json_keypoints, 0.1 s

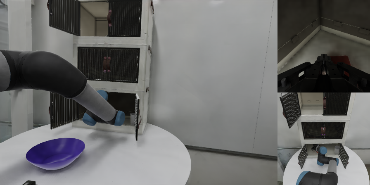R 1004 77 68, 71 41 -58, 50 -87 0, 1. Camera 45 -376 351, 98 16 -11, 17 -98 5
{"arm": {"points": [919.2, 28.4, 136.7, 999.1, 86.4, 67.7, 1009.8, 67.8, 67.7]}}

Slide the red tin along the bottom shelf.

{"arm": {"points": [919.2, 22.6, 136.9, 988.2, 98.5, 67.4, 1019.3, 45.2, 67.4]}}
